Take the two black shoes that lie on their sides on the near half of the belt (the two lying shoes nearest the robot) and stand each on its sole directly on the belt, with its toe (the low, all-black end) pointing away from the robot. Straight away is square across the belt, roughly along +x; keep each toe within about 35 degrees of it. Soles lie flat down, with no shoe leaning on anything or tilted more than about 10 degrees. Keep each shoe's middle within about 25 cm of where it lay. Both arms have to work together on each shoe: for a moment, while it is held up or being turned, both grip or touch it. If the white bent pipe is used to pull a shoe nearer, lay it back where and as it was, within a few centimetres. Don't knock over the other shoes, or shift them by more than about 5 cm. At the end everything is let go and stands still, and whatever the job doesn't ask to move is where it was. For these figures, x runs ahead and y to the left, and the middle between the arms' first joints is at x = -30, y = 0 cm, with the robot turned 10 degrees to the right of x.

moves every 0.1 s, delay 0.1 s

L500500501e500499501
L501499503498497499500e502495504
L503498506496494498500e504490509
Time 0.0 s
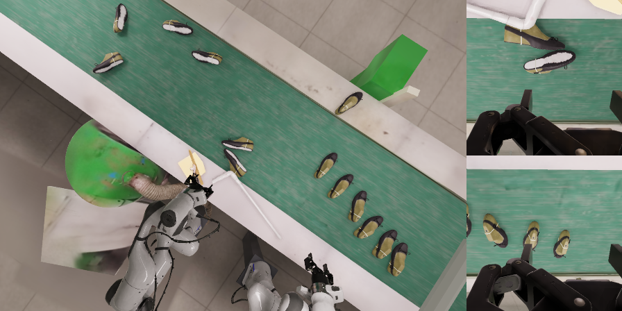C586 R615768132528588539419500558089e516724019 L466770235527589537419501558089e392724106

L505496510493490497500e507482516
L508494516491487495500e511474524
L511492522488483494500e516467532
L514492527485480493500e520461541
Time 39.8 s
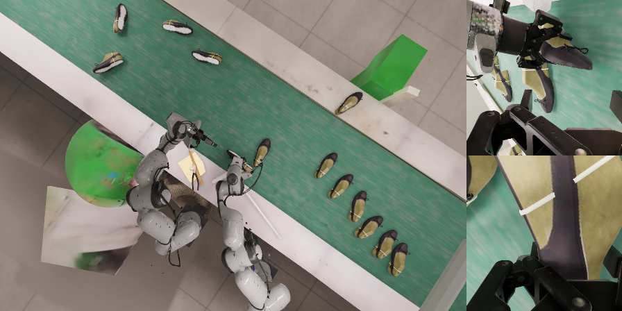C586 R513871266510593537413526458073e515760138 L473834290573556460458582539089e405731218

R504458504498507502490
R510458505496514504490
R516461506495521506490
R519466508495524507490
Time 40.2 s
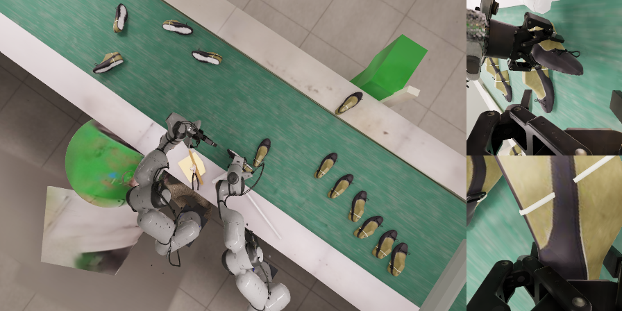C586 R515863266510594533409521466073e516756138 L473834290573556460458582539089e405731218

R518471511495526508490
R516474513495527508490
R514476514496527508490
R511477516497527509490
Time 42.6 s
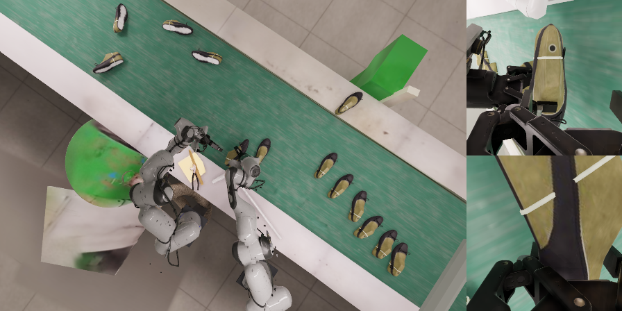C586 R512859282473586543449450570073e529764145 L482845283572554457461583539089e407735221

R488495514505504506490 L503505494503501500500
R488496514505503505490 L503505494503501500500
R488496513505502505490 L503505494503501499500
R489496513505502504490 L502505494503501499500
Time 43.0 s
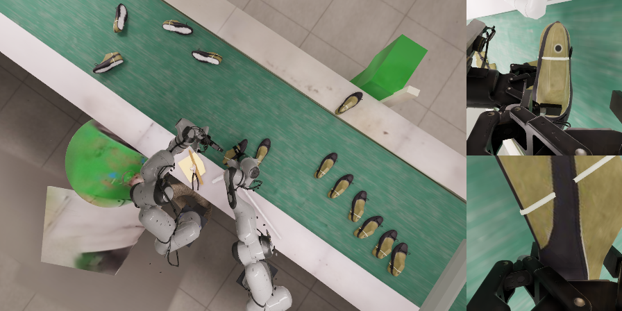C586 R509860283471584546454446570073e529765145 L483846282572555456461583540089e407735221

R492496513504501503490 L501504494
R494495512503501502490 L500504495
R496494512503501502490 L500503495
R496493513503501502490 L500502496
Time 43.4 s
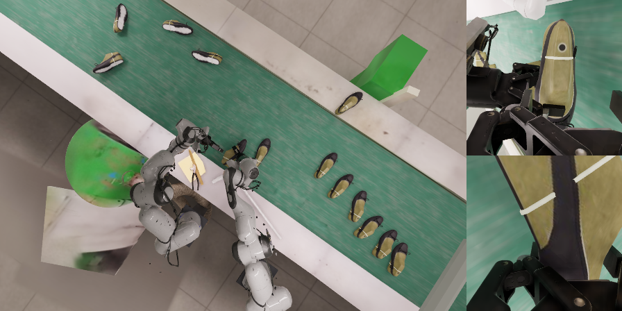C586 R508860283470583547455444570073e529765145 L483846282572555456461583540089e407735221

R496493512503501502490 L500502496
R496493512503500502490 L500501496
R496494511 L500500497
R496495510 L499498498
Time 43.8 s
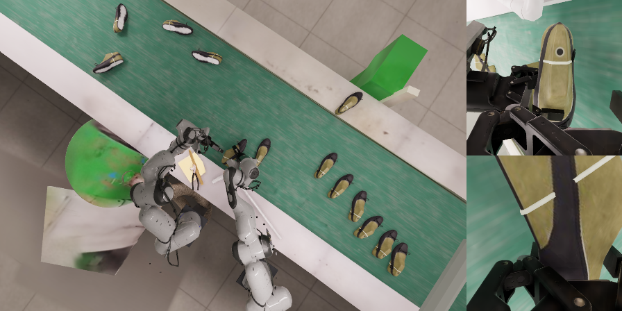C586 R508860284469582548456443569073e530766145 L484848281571555457462582542089e407735221

R497496507 L499497499
R497498504 L498496499
R498499501 L498496499
L498497499
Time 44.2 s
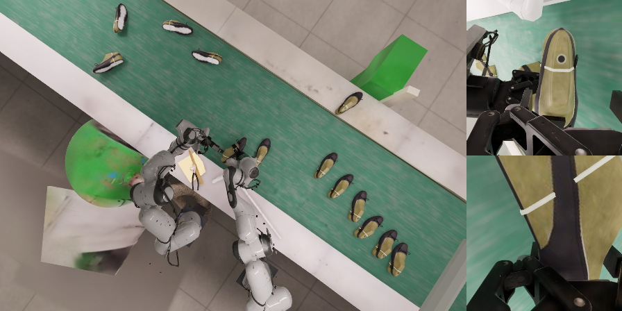C586 R507859286468581549456441568073e530768146 L483847281572555457462582542089e407735221

L499498499
hold
hold
hold
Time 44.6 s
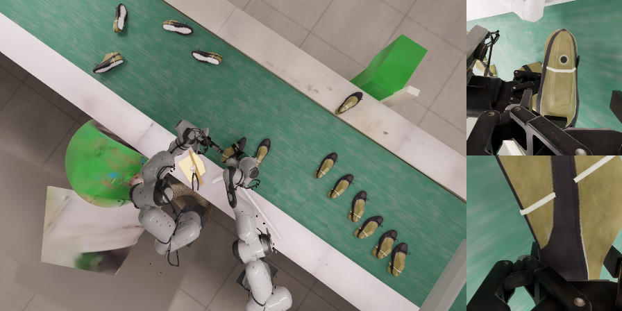C586 R507859286468581549456441568073e530768146 L483847281572555457462582542089e407734220

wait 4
L510506491501497501500
L518511483502495501500
L520513478502495502500
L520513478501497502500
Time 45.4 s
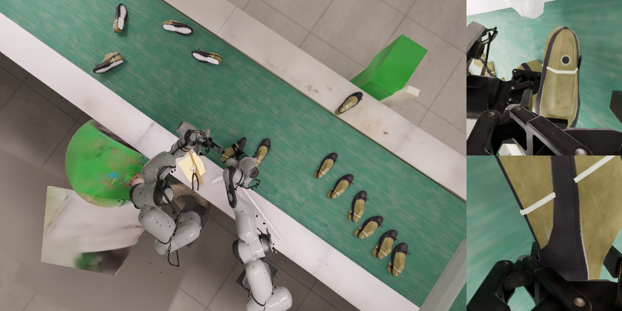C586 R507859286468581549456441568073e530768146 L488849278573556461460582541089e408733220

L516512483
L514511488
L513510492
L510507496
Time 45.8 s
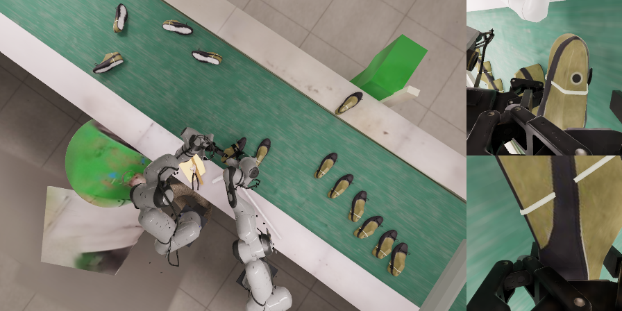C586 R507859286468581549456441568073e530768146 L492853273573556462458581541089e409732220

L510506497
L510506498
L510507498
L511508498
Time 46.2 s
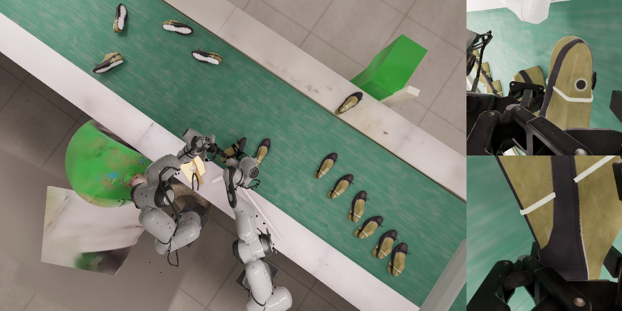C586 R507859286468581549456441568073e530768146 L493854272573557462458581541089e410732220

L510507499
L510507500
L510507500
L509506501
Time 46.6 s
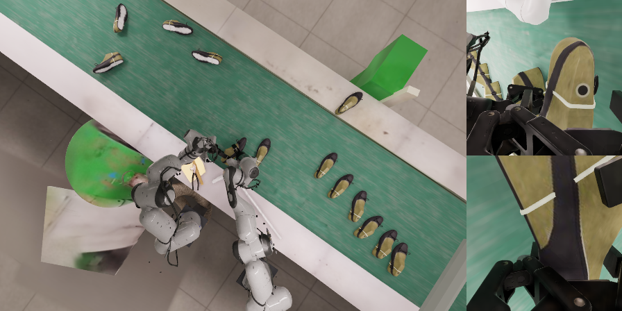C586 R507859286468581549456441568073e530768146 L495855271573558462457581541089e410732220

L508506501
L507505502
L506505503
L506505503
L506504503
L506504503
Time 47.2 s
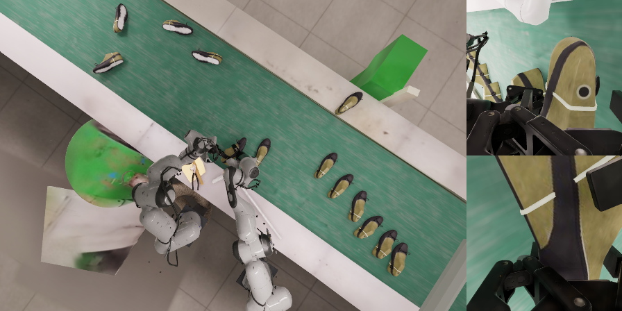C586 R507859286468581549456442568073e530768146 L496856270573558462457581541089e411733220

L505503503
L503501504
L501500504
L500499503
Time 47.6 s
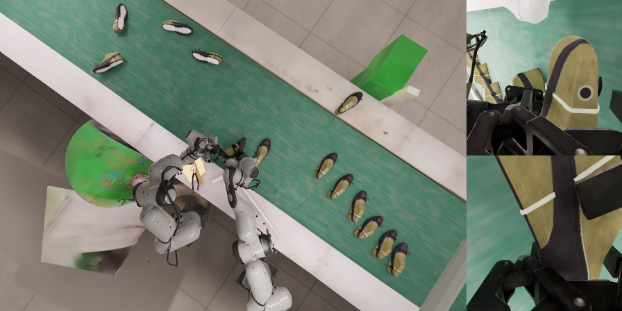C586 R507859286468581549456442568073e530768146 L497857270573557462458581541089e411734221

hold
hold
hold
hold
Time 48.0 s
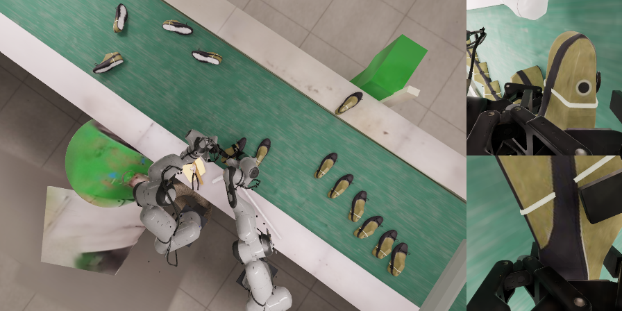C586 R507859286468581549456442568073e530768146 L497857271573557463458581541089e411734221

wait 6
L499500499500500500460
L499500499500500500460
L499500499500500500460
L499500499500500500460
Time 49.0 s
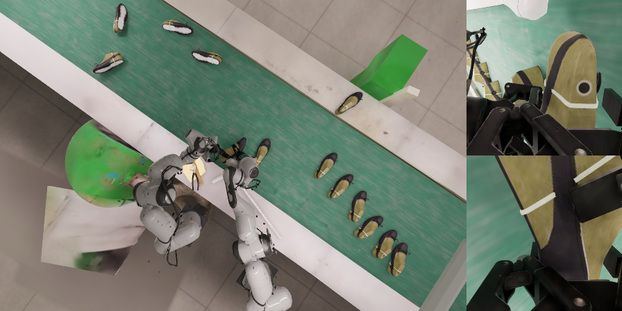C586 R507859286468581549456442568073e530768146 L497857271573557463458581541066e411734221

L499500499500500500460
L499499499500500500460
L499499499500500500460
L499499499500500500460
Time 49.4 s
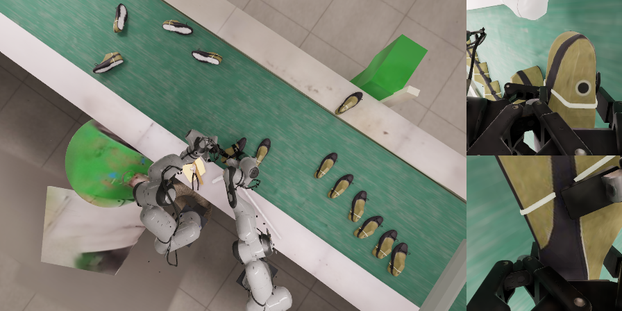C586 R507859286468581549456442568073e530768146 L497857271573557463458581541057e411734221

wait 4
R501505501500501501490 L498503500500501501490
R502510501501502502490 L497506502501502502490
R503515502502503503490 L497511503502503504490
R504520503503505505490 L498516504503504505490
R506521504503505505490 L499518505503505506490
R508522505504505505490 L501518507503505506490
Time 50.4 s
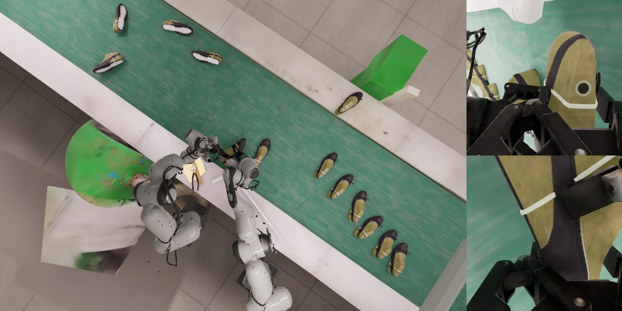C586 R506861285467580550460440569073e530769146 L496859271571559462457579543057e412734222

R509519506503504504490 L503516507503504505490
R509518506503503503490 L503514507503503504490
R508514506503502502516 L503511506502502503490
R506511506503501501516 L501509506502502503490
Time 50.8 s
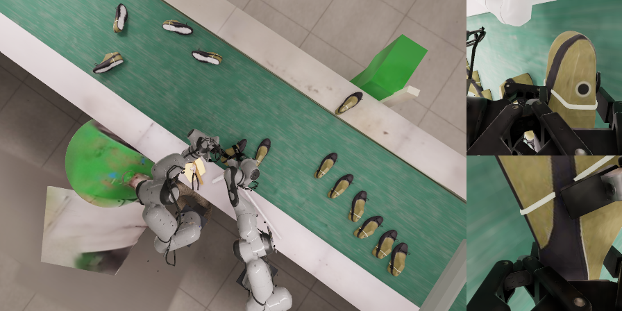C586 R507864285466579552464438570073e531770146 L497862271568561461456578545057e414735223

R505510506503501501516 L500507506502502503490
R504511505502501501510 L501505507
R503514502 L504501509
R502514502 L504500509
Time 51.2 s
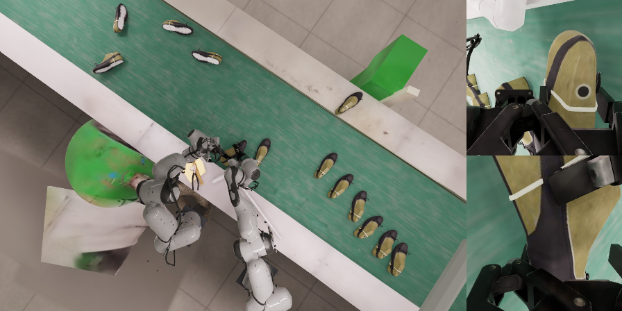C586 R508863286466578553465437569089e532771146 L495864270567563460455577546057e415736223

R502513502 L505499508
R502511502 L505499507
R501507502 L504499504
R500503501 L503499502
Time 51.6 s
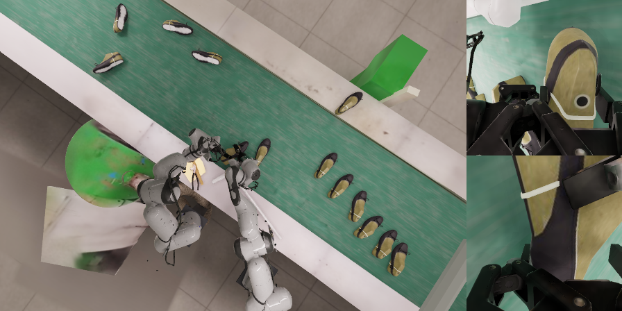C586 R509867286466577554465437569089e532773147 L496864272566564461455575547057e415736224

hold
R505498499
R511498498
R518497495
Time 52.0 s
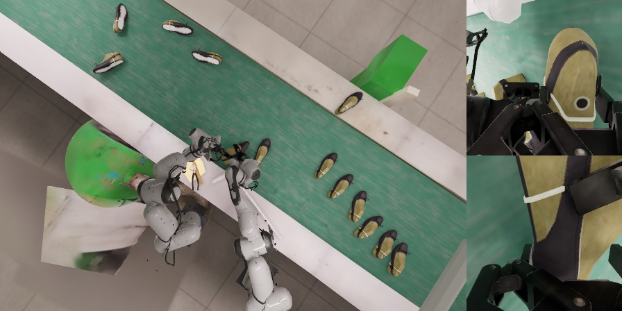C586 R509867287466577554465436568089e533774147 L497864273566564461455576547056e415737224

R522495492
R524488487
R524481481
R521469476 L500498499501500502490
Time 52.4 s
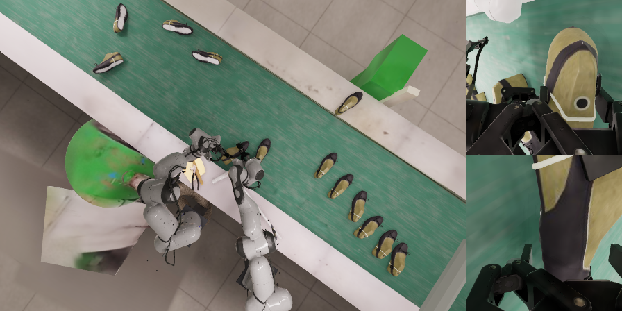C586 R517866288466576556466435567089e536771147 L497864273566564461455576547056e415737224

R519460471497499500500 L501496498503500505490
R517455466497499499500 L503494496507500510490
R517454460496499499500 L504491494510500515490
R513465461496499499500 L502490492509501515490
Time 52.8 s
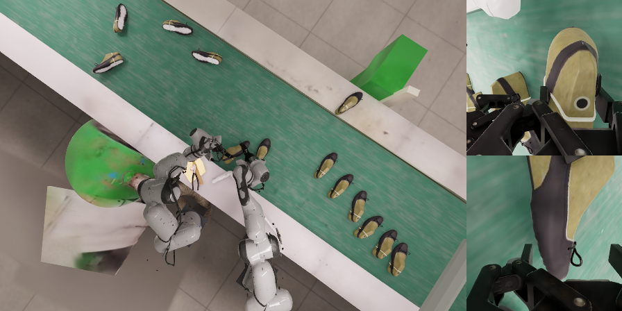C586 R523854285466575557465434566089e538760146 L499864274564568464451572550056e417735223

R515468455495499500500 L501490489510501517490
R517471451495499500500 L499491488511501518490
R516476454496499500500 L495493489511501517490
R518475450496499500500 L494494489512501518490
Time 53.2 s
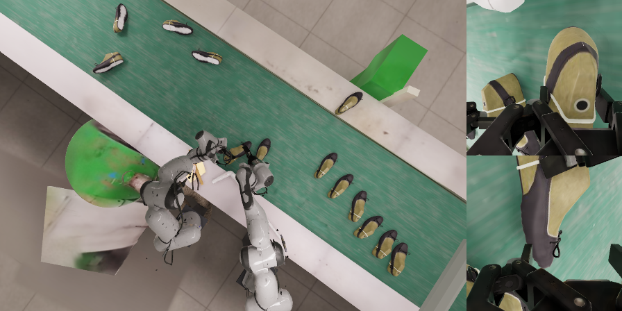C586 R527846279466575556465434567089e541747142 L503863272554579470443560556056e423729219

R519475446496499500500 L493494489512501520490
R515480451496500500500 L492495491510501517490
R515480449497500500500 L492495490511500519490
R516481447497500499500 L492496491513500520490
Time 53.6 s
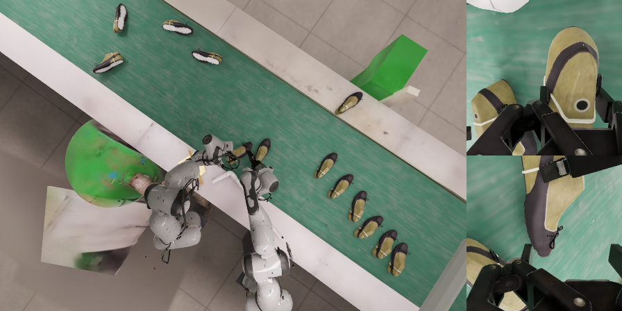C586 R532839271466575556465434567089e543736137 L505862271541588478436545562056e432723214

R516484448497499499500 L492497491514500521490
R515485449497499500500 L493498491515499522490
R510489459497500500500 L492499493514499520490
R506493467497500500500 L491499494513499518490
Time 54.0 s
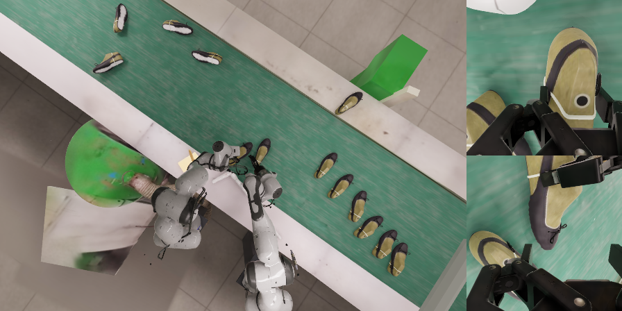C586 R536835263466576556465435567089e545729132 L507864268523597489429524567056e442720209

R503497474 L490499496512499515490
R501499478 L489499497510499513490
R501500480 L489497499508499510490
R502499482 L488496500507499508490
